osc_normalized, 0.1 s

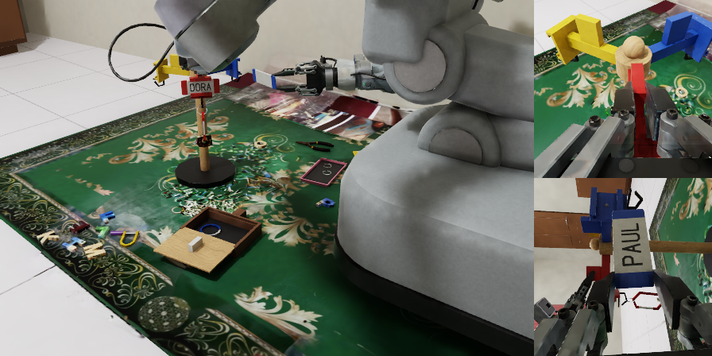R 380 -83 275, 85 52 -9, -2 -15 -99, 35. L 497 84 331, 63 -62 -47, -70 -71 0, 10. Camera -365 993 696, 51 -71 -48, -81 -58 -1

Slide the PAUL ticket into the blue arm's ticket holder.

[0.008, 0.042, 0.018, 0.035, -0.004, -0.001, 1.00, 0.000, 0.000, 0.000, 0.000, 0.000, 0.000, 1.00]
